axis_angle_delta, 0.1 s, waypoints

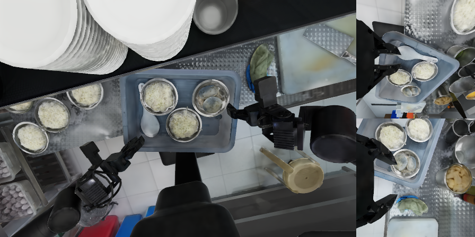R 230 -305 189, 19 2 -98, 9 -100 -1, 99. L 163 149 161, 21 -47 -86, 11 -86 49, 30. Camera 364 -81 805, -23 6 -97, -25 -97 0

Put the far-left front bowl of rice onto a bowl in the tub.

right position: 0.0 0.0 0.0; gripper: 9.8
left position: 1.1 4.8 0.6; rotation: -0.02 -0.12 0.99 10.1; gripper: 3.0
